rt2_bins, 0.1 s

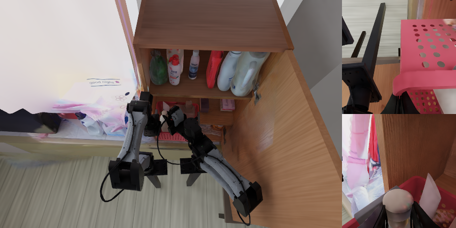R 206 25 187, 74 64 -20, 65 -76 -1, 24. L 140 67 145, -2 -31 -95, 99 -10 1, 3. Camera -196 11 972, 46 -1 -89, -5 -100 -1

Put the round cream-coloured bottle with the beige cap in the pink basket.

0 128 128 128 128 127 128 218 128 128 128 128 128 128 255
